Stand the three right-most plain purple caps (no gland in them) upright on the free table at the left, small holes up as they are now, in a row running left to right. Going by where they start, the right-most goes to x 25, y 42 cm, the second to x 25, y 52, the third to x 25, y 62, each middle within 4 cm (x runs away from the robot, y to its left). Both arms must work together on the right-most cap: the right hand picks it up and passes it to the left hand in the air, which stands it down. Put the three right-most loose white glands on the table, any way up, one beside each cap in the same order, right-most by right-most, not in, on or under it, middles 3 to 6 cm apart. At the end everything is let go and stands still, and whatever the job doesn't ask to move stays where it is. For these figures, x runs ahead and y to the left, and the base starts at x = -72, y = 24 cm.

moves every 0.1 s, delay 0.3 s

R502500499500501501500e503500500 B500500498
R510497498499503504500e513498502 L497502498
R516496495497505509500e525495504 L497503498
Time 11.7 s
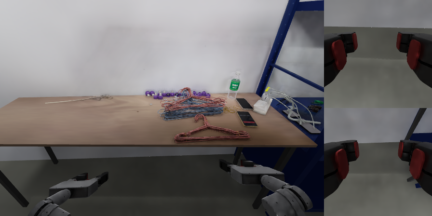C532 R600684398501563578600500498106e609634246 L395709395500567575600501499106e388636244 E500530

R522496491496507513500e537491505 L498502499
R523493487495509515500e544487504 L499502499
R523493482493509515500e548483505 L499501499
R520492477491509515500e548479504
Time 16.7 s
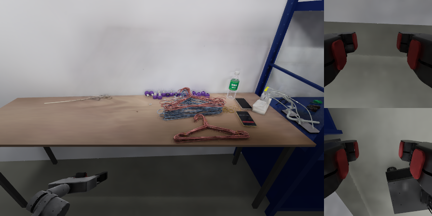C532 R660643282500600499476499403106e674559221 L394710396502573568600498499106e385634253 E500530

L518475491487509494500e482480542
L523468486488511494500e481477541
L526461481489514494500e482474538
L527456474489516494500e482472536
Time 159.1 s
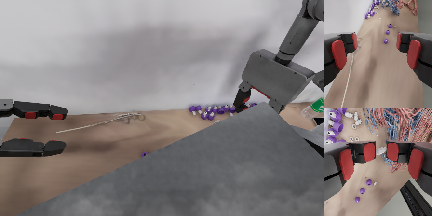C556 R591651336502599484552485416004e643575336 L415618309576561521524504403106e338580224 E475555

R448525505499483502500e454517525
R440528502499481502500e446519524
R435531499500479502500e439520521
R431532495501477502500e434520515
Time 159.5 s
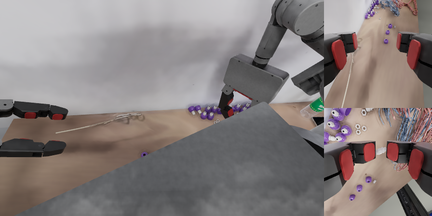C556 R576658339503599483565486426004e632579343 L415618308576561521524504403106e338580224 E475555

R428531490502476503500e431519509
R427529485504476503500e431517502
R428526481505476503500e431514496
R431522478505477503500e435512491
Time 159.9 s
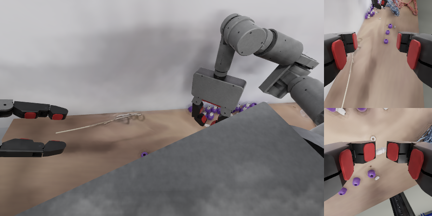C556 R549670338505599485585488449004e607587350 L415618308576561521524504403106e338580224 E475555

R437517477505478504500e442509487
R444513477505480504500e451507485
R453509480505484503500e459504485
R465505484504489503500e470502488
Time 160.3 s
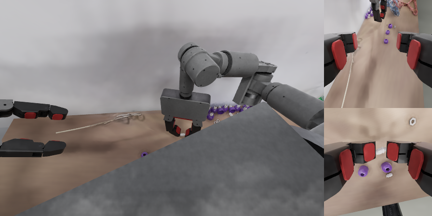C556 R517681329504600494599495484004e578593348 L415618308576561521524504403106e338580224 E475555

R479502490503493502500e484501492
R493501496501497500500e494501497
hold
hold
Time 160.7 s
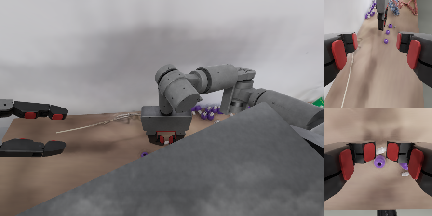C556 R502684321500600500600500502004e565594343 L415618308576561521524504403106e338580224 E475555

hold
hold
R501506500
R501511500
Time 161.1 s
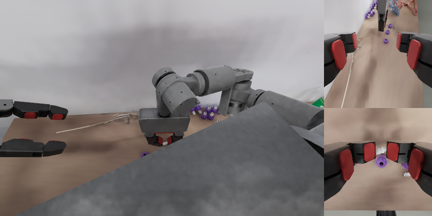C556 R502684321500600500600500502004e563595342 L415618308576561521524504403106e338580224 E475555

R501513500
R502513500e505519489
R501511500e504519488
R501509499
R500506499
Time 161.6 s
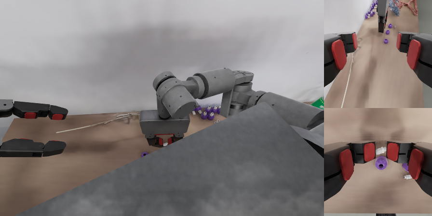C556 R502688322501600500600499502004e564596341 L415618308576561521524504403106e338580224 E475555

R500504500
R499501500500500501540
R499499500500500501540e500507495
R500499500500500500540e499507494
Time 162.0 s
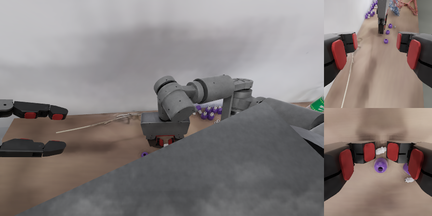C556 R503691322501600500600499502004e565601338 L415618308576561521524504403106e338580224 E475555

R501499500500500499540
R500497500500500500540
R500497500500500500529
R500496500500500500515
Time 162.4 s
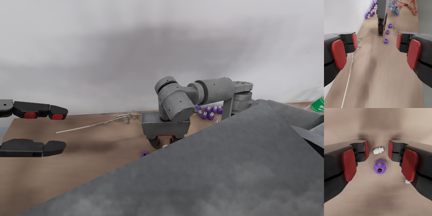C556 R503692322501600501600499502075e566603337 L415618308576561521524504403106e338580224 E475555

R500494500500501500506
R499491500e496502496
R500488500e495502496
R500487499
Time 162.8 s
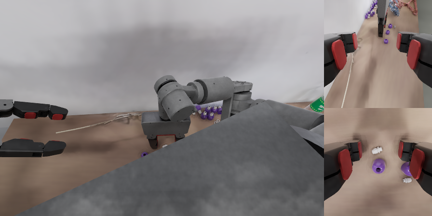C556 R503690322501600500600499502106e565603337 L415618308576561521524504403106e338580224 E475555

R500487500
R499487500
R500487500
R500492500
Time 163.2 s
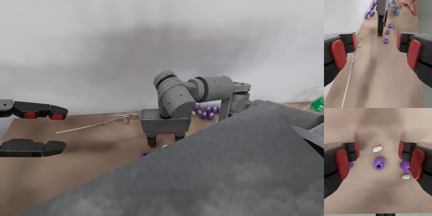C556 R504685322501600501600499501106e563602337 L415618308576561521524504403106e338580224 E475555

R500497500
Re499504497
Re500504497
hold
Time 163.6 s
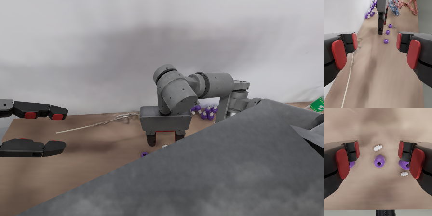C556 R503682322501600501600499502106e562601337 L415618308576561521524504403106e338580224 E475555

hold
hold
R503500501499501500500e503501501
R512500504497504500500e512500506
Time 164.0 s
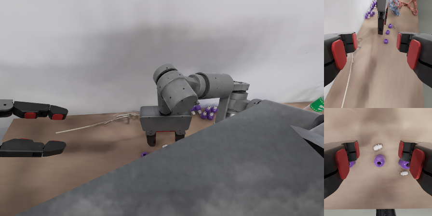C556 R503682322501600500600499501106e563601337 L415618308576561521524504403106e338580224 E475555

R524499508495508499500e523499512
R535496511493512498500e534497516
R543492512492516498500e544495518
R549488513491518499500e555493518
R553482513491520500500e563490515
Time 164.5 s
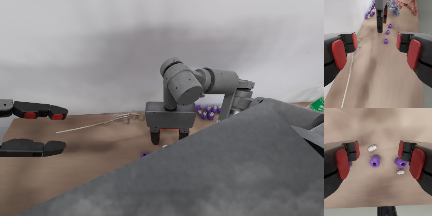C556 R512681324502600493600498491106e572601341 L415618308576561521524504403106e338580224 E475555

R554476512491522501500e568486510
R554471509492522502500e571483505
R553468507493522502500e571479498
R551465504495521502500e569477492
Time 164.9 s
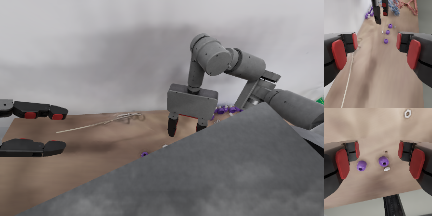C556 R533674330498598480593494464106e595596346 L415618308576561521524504403106e338580224 E475555

R547464501496520502500e565476485
R543466498497518502500e559476480
R538468495499516502500e552478477
R532472493500513502500e544480476
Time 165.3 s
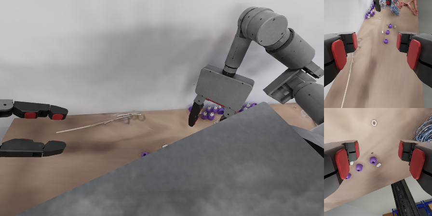C556 R551662331489596474580493441106e620589345 L415618308576561521524504403106e338580224 E475555

R525478493500510502500e534483478
R518484495500508501500e524487483
R511490497500505500500e513492490
R505496499e505497497
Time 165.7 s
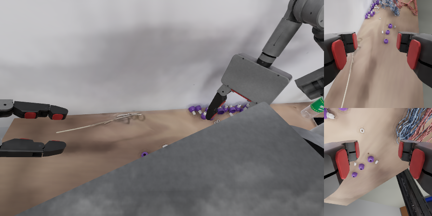C556 R567648329480595476565495424106e641580336 L415618308576561521524504403106e338580224 E475555

hold
hold
hold
hold
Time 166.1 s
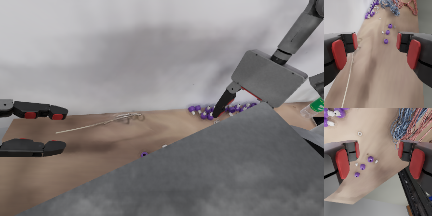C556 R570646328479595477561495421106e646577332 L415618308576561521524504403106e338580224 E475555

R502501501499502500500e503499497
R507504504497509499500e511495489
R514508509494519498500e521488479
R525511516493529496500e529481468
R538515524493535494500e532473460
R553518532494540493500e532466454
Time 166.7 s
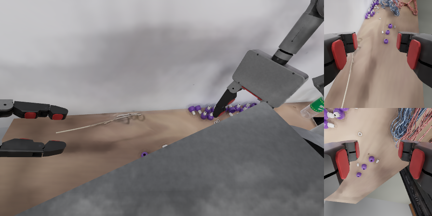C556 R572647330477594476551491414106e651574327 L415618308576561521524504403106e338580224 E475555

R570518538497542491500e528459450
R588515539499542488500e521454451
R599509537502540487500e513453454
R602503531504536486500e507453458
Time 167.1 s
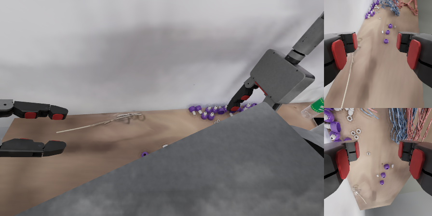C556 R592654342474595482497481402106e662562311 L415618308576561521524504403106e338580224 E475555

R596496523505529487500e501458466
R579492515505521489500e498468474
R550493508503513493500e498480485
R519497502501505497500e499492494
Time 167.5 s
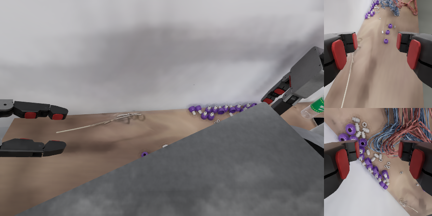C556 R633656356487599497445491417106e667545295 L415618308576561521524504403106e338580224 E475555

R503499500
hold
hold
hold
